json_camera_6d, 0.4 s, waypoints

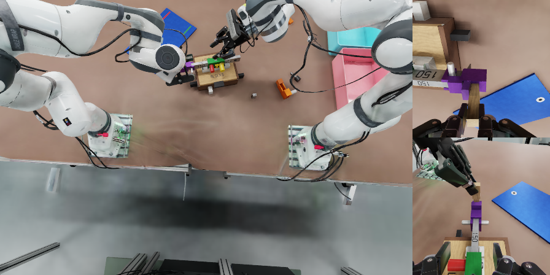R 34 -396 941, -77 28 57, -19 -96 21, 57. L -124 -354 946, -1 -31 95, -98 21 6, 16. Camera 1035, 0 -22 -98
{"right": {"position": [0.034, -0.396, 0.941], "rotation": [-0.606, -0.055, -0.794, -0.189, -0.959, 0.211], "gripper": 0.057}, "left": {"position": [-0.124, -0.354, 0.946], "rotation": [0.215, 0.927, 0.306, -0.977, 0.206, 0.062], "gripper": 0.016}}

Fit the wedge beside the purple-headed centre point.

{"right": {"position": [0.033, -0.396, 0.942], "rotation": [-0.606, -0.055, -0.794, -0.189, -0.959, 0.211], "gripper": 0.056}, "left": {"position": [-0.124, -0.354, 0.946], "rotation": [0.215, 0.927, 0.307, -0.977, 0.206, 0.062], "gripper": 0.030}}
